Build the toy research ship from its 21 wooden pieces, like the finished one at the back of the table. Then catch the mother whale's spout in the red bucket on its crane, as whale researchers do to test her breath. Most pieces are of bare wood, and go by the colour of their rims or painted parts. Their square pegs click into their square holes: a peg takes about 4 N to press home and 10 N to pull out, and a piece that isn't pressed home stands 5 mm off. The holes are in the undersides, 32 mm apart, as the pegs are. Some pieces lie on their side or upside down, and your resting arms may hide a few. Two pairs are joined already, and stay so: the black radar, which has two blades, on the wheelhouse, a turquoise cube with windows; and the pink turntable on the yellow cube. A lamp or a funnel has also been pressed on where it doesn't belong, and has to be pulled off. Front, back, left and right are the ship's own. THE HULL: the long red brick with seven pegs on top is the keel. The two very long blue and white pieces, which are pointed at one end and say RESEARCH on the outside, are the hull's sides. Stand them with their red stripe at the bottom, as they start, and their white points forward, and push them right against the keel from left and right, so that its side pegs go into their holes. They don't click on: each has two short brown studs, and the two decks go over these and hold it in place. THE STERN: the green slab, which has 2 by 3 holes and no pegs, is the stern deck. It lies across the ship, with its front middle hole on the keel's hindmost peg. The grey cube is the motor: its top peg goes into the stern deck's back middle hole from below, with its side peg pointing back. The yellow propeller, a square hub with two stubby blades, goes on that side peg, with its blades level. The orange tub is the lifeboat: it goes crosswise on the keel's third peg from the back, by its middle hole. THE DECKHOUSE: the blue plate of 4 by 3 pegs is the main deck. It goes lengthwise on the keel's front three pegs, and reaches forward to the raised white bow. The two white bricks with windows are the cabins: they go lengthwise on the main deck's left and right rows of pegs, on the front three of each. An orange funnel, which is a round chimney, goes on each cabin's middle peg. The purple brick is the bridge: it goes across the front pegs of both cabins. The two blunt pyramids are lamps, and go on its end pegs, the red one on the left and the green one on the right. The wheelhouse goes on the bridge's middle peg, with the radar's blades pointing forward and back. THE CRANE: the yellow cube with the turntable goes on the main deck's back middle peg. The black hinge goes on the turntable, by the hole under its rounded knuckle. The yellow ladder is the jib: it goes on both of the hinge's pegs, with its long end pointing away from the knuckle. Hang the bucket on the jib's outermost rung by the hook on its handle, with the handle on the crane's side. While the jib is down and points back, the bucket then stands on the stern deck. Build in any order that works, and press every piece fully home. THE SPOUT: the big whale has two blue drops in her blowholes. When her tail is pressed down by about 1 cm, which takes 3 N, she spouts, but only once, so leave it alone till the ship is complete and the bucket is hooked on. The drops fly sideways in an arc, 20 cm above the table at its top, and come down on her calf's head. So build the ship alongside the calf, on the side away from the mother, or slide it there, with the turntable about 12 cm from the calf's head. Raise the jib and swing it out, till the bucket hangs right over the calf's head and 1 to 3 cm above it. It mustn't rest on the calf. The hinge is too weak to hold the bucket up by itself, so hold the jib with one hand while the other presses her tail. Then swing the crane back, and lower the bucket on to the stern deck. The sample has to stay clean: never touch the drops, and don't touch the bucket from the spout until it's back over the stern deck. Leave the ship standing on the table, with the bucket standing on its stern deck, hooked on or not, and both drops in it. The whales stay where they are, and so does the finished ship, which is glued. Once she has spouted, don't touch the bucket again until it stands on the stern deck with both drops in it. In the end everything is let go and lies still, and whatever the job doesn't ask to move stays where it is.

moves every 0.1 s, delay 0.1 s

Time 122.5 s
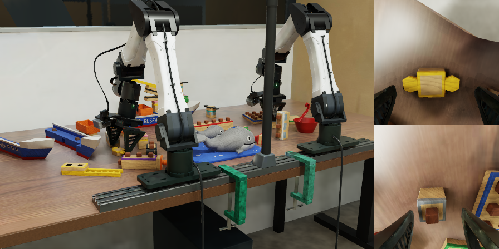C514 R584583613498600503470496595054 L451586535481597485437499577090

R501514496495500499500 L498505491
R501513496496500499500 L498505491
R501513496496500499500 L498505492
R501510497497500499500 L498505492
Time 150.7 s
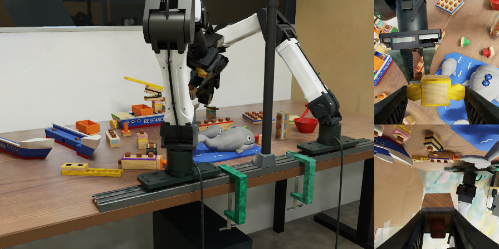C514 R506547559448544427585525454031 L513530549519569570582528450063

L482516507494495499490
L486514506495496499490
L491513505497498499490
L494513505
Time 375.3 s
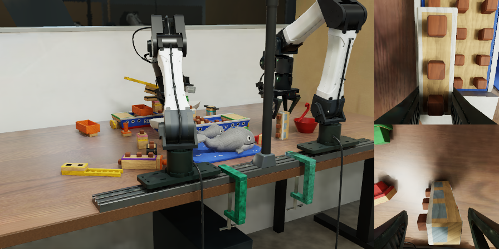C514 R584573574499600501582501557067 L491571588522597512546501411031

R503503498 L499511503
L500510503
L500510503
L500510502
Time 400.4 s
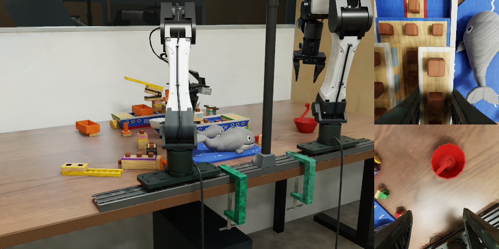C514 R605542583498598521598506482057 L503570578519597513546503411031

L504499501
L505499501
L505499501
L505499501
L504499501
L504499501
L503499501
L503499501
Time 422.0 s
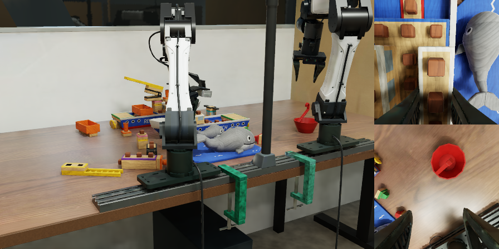C514 R605542583498598521598506482057 L505574578523596514545502411032

L494550467481500505490
L494553465480500505490
L494556462478500505490
L494559460477500505490
L494561457476500505490
L494561458476500505490
L494561458476500505490
L494560458476500505490
L494559458477500505490
L494559458477500505490
L494560458476500505490
L494561457476500505490
L494561458476500505490
L494560458476500505490
L494560458476500505490
L494559458477500505490
L494559458477500505490
L494560458476500505490
L500500500500500500490
L500500500
L499505496
L499505496
L499503496
L499500496
L498500497
L497500499
L497500501498499501490
L496500503
L495500505
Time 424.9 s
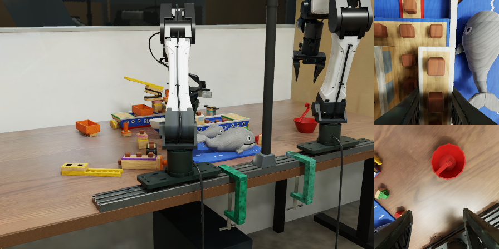C514 R605542583498598521598506482057 L505574577523596513545501411031

L494500507499498501490
L493500508
L493500510
L493500511500498502490
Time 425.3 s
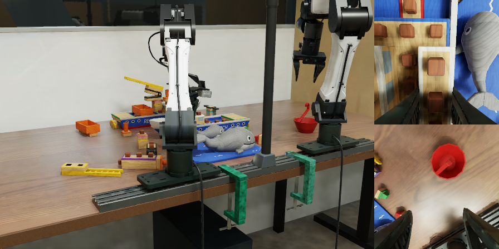C514 R605542583498598521598506482057 L505574578524597511545499411031

L492500512501497502490
L492501512501497502490
L491501513501497502490
L491501512501497502490
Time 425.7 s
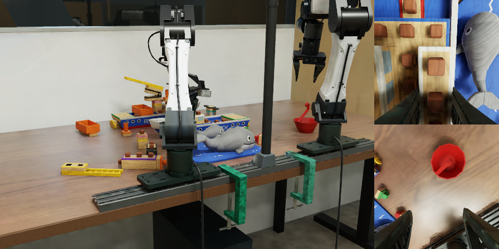C514 R605542583498598521598506482057 L505574578524597510545498411031

L492501512502497503490
L492502511502497503490
L492502510501497503490
L492502510501497503490
L492502510501497503490
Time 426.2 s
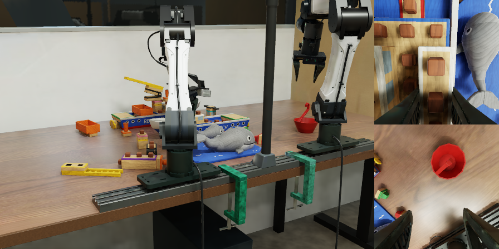C514 R605542583498598521598506482057 L505573578524597509545497411031

L492502509502497503490
L492502509502497503490
L492502509502497503490
L492502509502497503490
L496495508504499502490
L500489508507501502490
L498488510507500502490
L496488511508500503490
L495487512507499503490
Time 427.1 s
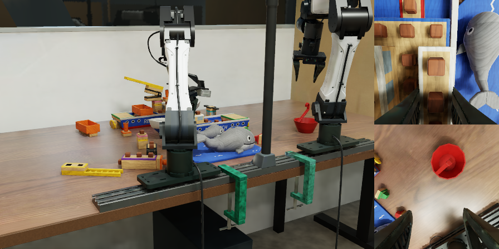C514 R605542583498598521598506482057 L504574579524597510545498411031

L494487514507498502490
L493486516507497502490
L491486519507496502490
L490486521507496502490
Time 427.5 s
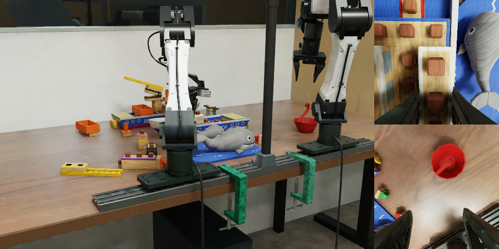C514 R605542583498598521598506482057 L504574579524597511545499410031

L489486522507495502490
L489485521506495502490
L488485520506495502490
L488486518507495502490
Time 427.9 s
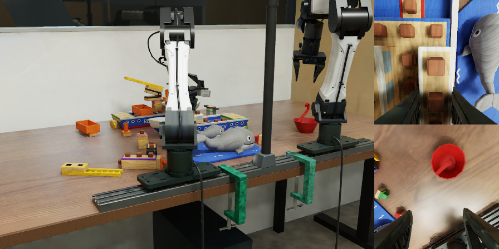C514 R605542583498598521598506482057 L504574581523597511545499411031

L489485516507495502490
L490489512505495502490
L491492509503496502490
L492494507502496502490
L492496506502496501490
L493498504501496501490
L494500502499496501490
L494502500498496501490
L494502500499496501490
L494502501499496501490
L494502500499496501490
L494502500499496501490
L494502500499496501490
L494502500499496501490
L494502500499496501490
L494502500499496501490
L495502500499496501490
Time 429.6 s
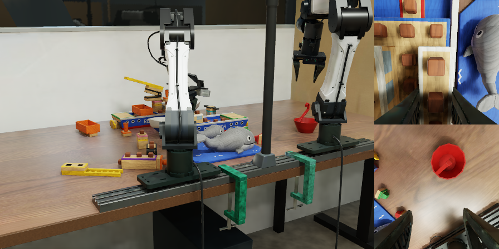C514 R605542583498598521598506482057 L504574582523597511545499411031

L496502500499497501490
L496502500499497501490
L496502500
L496502500
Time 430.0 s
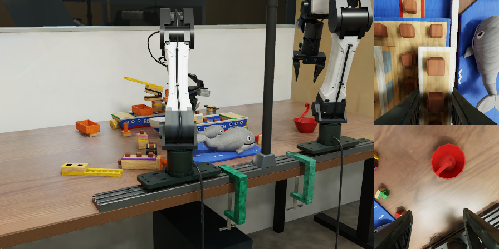C514 R605542583498598521598506482057 L504574582523597511546499411031

L496502499
L496502499
L496502499
L497502498498499501523
L499503496497501501523
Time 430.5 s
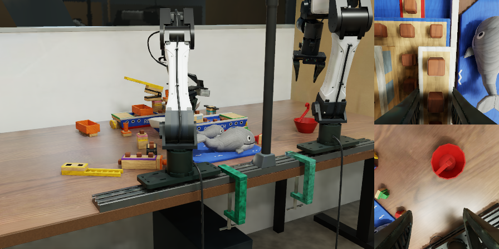C514 R605542583498598521598506482057 L503574582522597510548498412039

L500501497499502500514
L501499502502503501500
R496501503500498500500 L500493503503504501500
R492500506500495500500 L499488503503504500500
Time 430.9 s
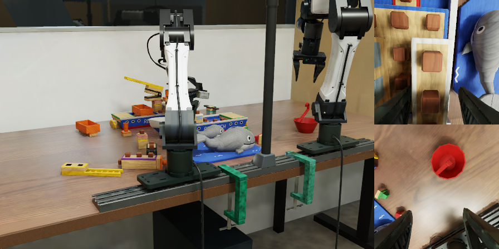C514 R605542583498598522598506482057 L503576580523597507549495413053

R485500512501491500500 L499484503503504500500
R478500518502487500500 L498480505504504500500
R470498524503482501500 L500475507505505500500
R464498526503479501500 L501472507505505499500
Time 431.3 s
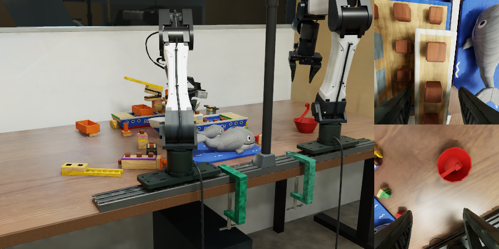C514 R601543586497598522599506490057 L501574579521598506551494414053

R471498520502483501500 L503475508506506499500
R468499517502483501500 L503471507506506499500
R464499518503481502500 L502467505506505499500
R465499517503482502500 L502467507507505498500
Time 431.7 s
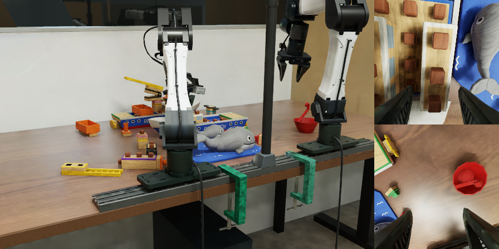C514 R591543593491597523599506511057 L499569579520598505552494415053

R463501515502481502500 L494467509508500499524
R459501514503480502500 L487466511508496500524
R461501513503482502500 L486467511508494500511
R459502510502482502500 L484471513509491500500
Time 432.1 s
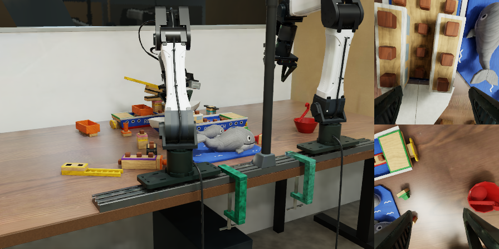C514 R580544597485596523595507529057 L493565581518598508559496419076

R457503510502481502500 L483477513508489500500
R458503509502482502500 L485479512507489500500
R457504506502481502500 L484480515509488501500
R455503505503481502500 L483484516509488501500
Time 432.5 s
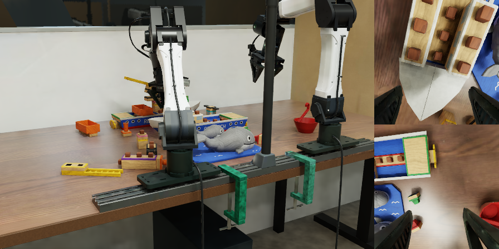C514 R569545600481596522590508544057 L486564582515598511570497428076

R455503504502481502500 L485486514508489501500
R455505501502481502500 L483488512507488501500
R453506500502481503500 L483489512507487501500
R454506498502482503500 L484491510506488500500
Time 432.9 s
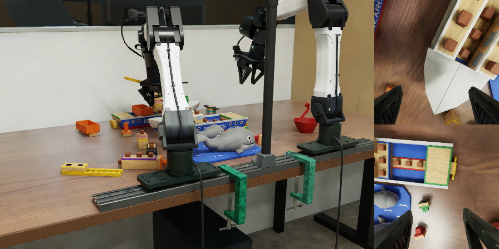C514 R556547601475595521580508559057 L478564585510598518581502442076

R453506496502482503500 L483493508506488500500
R453507494502481502500 L481495508506487500500
R453507493502481502500 L482497506505487500500
R453508490502481503500 L482497505504487500500
